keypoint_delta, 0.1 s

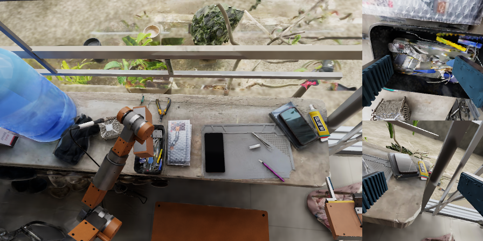R 439 727 54, 8 35 93, 96 -27 2, 88. L -194 790 219, 1 100 4, 8 4 -100, 72. Camera 870, -9 93 35, 100 10 0

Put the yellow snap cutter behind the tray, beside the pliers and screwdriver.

R501502499501500501501499501 L512500461476497488517503496
